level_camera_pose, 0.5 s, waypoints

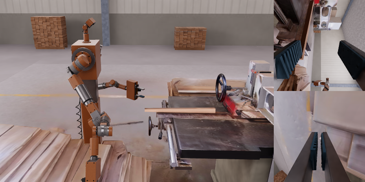R -197 832 896, 0 88 -47, -1 47 88, 5. L 47 715 1911, 76 1 -65, 1 -100 0, 57. Base. Camera 841, 0 34 94, 100 0 0
R451708474500588453499547588005 L512679728576501435501400500057 B500500500

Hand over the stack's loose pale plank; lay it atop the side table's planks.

R437707460500587450498550587005 L512679728576501435501400500056 B500500499
